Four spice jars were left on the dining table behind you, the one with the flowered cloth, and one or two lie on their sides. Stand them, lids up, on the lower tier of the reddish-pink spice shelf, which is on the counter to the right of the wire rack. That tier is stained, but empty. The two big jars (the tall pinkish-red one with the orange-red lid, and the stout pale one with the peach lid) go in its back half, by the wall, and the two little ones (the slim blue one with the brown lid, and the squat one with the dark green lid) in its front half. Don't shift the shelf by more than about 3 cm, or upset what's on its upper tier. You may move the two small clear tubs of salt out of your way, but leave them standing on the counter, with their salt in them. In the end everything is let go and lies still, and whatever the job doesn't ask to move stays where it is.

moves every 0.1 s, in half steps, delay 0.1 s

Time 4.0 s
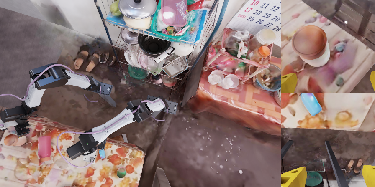C576 R437733236484599496402485511067 L317739258432559457446500584094

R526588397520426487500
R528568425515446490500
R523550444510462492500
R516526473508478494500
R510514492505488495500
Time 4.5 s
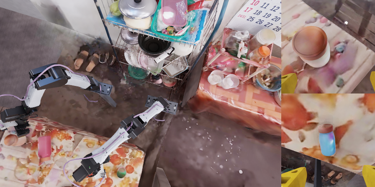C576 R440748215489599498405489472067 L316739258432559456446500584094

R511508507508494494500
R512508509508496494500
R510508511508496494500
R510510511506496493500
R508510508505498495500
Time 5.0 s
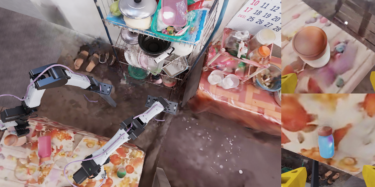C576 R440748215489599499406489469067 L316739258432559456446500584094

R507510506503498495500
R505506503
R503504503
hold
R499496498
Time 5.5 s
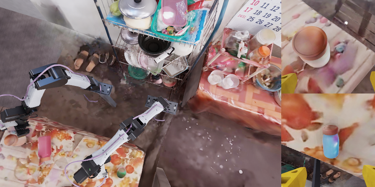C576 R441750216492600502406493467067 L316739258432559456446500584094

R499496498
R499496498
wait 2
R493526494504502507500 L494510484500502500500
R486552490509502513500 L488520466500506500500
R486580492515502514500 L485534442
R489596489517502513500 L484542427501504498500
R492596492514502508500 L478544436
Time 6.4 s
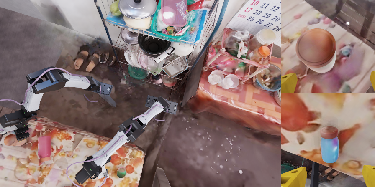C576 R440757215488599506406491466067 L315744249432559456445499584094

R492590498509502505500 L470540450500504500500
R494562507505504503500 L464540472
R494540509503504503500 L459542483
R494526509 L468534489
R497522510503504503500 L475528493498504499500
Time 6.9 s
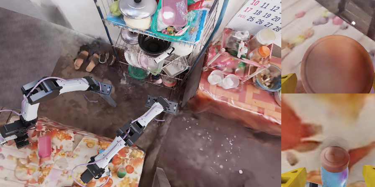C576 R440768214488599509407492465067 L309753240433560457445498583094

R501520511 L482516497
R500514508 L483508495496502499500
R498510506 L488506499
R498512508 L491506502
R498510506 L497508503
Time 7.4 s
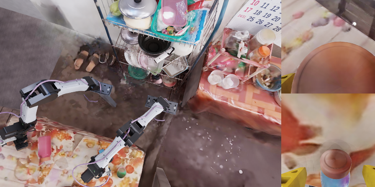C576 R440770215488599510407492465067 L307755238432559456445498583094

R499506504 L497508503
L499506504
L498506506
R501502502501500498460 L499506504499502498460
R501502502501500498460 L499506502501502498460
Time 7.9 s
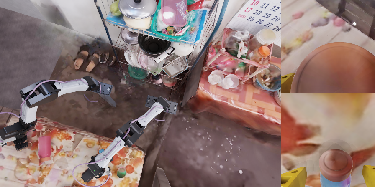C576 R440770215487599511406491467047 L306755238432559456445499584075

R502502501501498498460 L499504502501500498460
R502502501501498498468 L502506501501500498460
R502502501501498498469 L502506501501500498460
R502502501501500498469 L501506502501500498460
R505474503 L505484503
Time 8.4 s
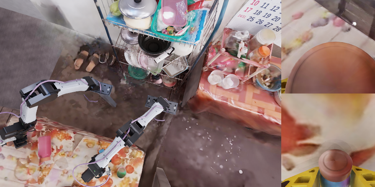C576 R440770215487599511406491467032 L306755238432559456445499584069

R508448508503500497490 L509464506503500497490
R505444503 L505454505
R497444495498500501490 L501444502500500500490
R497462495 L501444502
R502480501 L501444502
R500482500 L502444501
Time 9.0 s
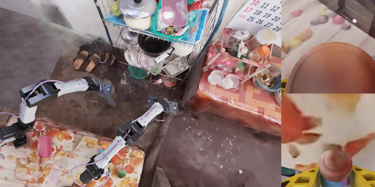C576 R440765216488599512406493466032 L307755238434562458445499584069

R497480497 L500444500497500505490
R497480497 L500444500497500505490
R497482497 L500444500497500505490
R497484497 L498444499494500507490
R497484497 L493448496493500511490
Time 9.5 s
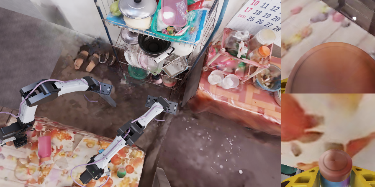C576 R441765216489599513406494466032 L308753239435564459445499584069

R497484497 L491462494494500509490
R497486497 L493482494497500505490
R499488498 L495496497
R498490499 L495498497
R498490499 L495498497
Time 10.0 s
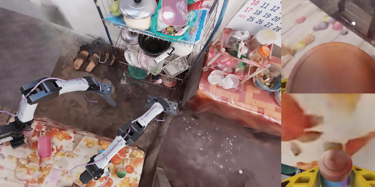C576 R441764216488599513406493466032 L307748239434561457445499584069

R498490499 L495498497
R498490499 L495500497
R498490499 L497502497
R498492499 L498504499
R498494499 L500508500
L500508500
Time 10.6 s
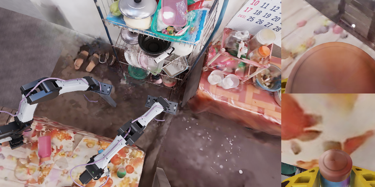C576 R440763216488599512406492466032 L306747238433560456445500584069

L502508501
L502510501
L502510501
L502510501
L502510501
L502510501
R489500478479504503490 L515492500503490495490
R477500456459508508490 L530474498506482493490
R470490442435514510490 L557436488508464494490
R462474432420518512490 L580392480504450499490
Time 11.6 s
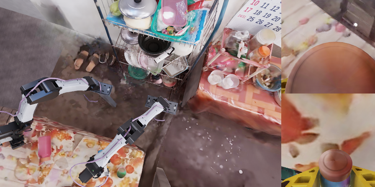C576 R440763215488599504405490469032 L308748238436562455442500581069

R461460428408520512490 L624378471500428506490
R458450425399522514490 L661386465497412512490
R461448428397522514490 L693442469500404508490
R463444430397522514490 L714498466508398502490
R466442433399520514490 L721530470511398497490
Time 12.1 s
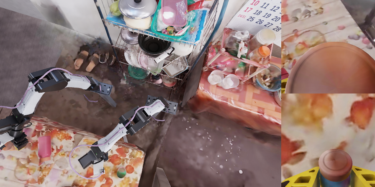C576 R436759211480588457403476497032 L333729232460558429411495546069

R469438438401520515490 L720532476511398497490
R469434444405518516490 L716516483509400498490
R472428449408516517490 L715502487504400499490
R477446456414516512490 L709500484502402499490
R481464464419516509490 L704506482503404497490
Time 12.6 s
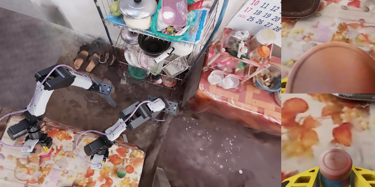C576 R435757207470563428405479522032 L365733226500563422401492494069

R486464467423516510490 L682526485505414495490
R489472470425516509490 L659536487505426495490
R499480475430514508490 L614558491503446495490
R502480476433514509490 L584576502504462493490
R499480479443512512490 L558580509502476492490
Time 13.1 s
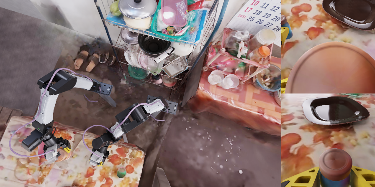C576 R432755204457528414410491542032 L393739219533564431415488449069

R499482481453510512490 L546582512502482492490
R500506485468506510490 L539570510500486492490
R500532492482504506490 L531560508498488493490
R500530494488502505490 L527554514500490492490
R502516494490502506490 L528554520505492489490
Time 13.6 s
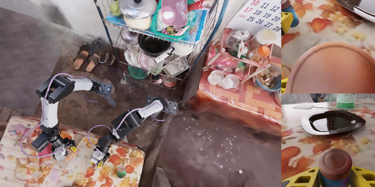C576 R431758202454515413411497546032 L395751218534564432417487446069

R503500495492500508490 L530542520507492488490
R502496494492500508490 L531532523507492488490
R503500495492500508490 L530528520505492489490
R503500495494500507490 L530530520503492488490
R505508495494500507490 L531536523506492487490
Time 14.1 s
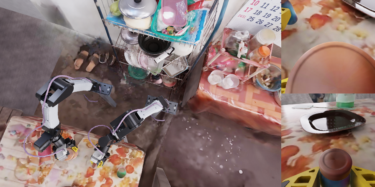C576 R431758202453513412412497547032 L395755218534564431417485446069

R503510495494500507490 L533540525510494486490
R503512497497500505490 L533532525510494486490
R501512498 L531526525508494486490
R500504500 L531522525507492488490
L531522525507492488490
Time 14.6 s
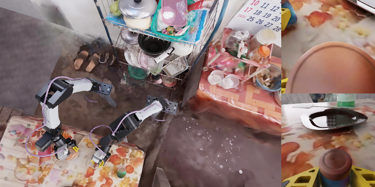C576 R432762201453512412412497546032 L395757218534564431417485446069

L533522525510494486490
L533522525510494486490
L529520522507494488490
L523514516507494489490
L516508510504496493490
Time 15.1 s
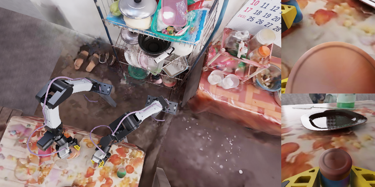C576 R432762201453510412412496547032 L398759220538563433418490444069

L510506509505498495490
L505504505
L503504505
L499504502
L499504502
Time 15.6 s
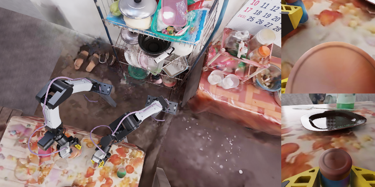C576 R432761201453510412412496547032 L399759221540563434419492443069

hold
L499504502
hold
L499502502502502501526
L500502500502502501526
L498502499499500502523
L495498497
L493498496
